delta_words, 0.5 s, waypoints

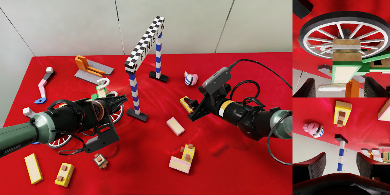R 139 579 361, -46 56 69, -78 11 -61, 55. L -154 568 319, -6 80 60, -92 19 -35, 48. Camera 693, -3 85 52, 100 4 0

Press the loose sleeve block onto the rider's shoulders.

R right 17 down 62 near 12 tipnear 12 cw 9 tipright 1 close 1 L left 1 up 10 near 14 cw 1 tipleft 2 open 1
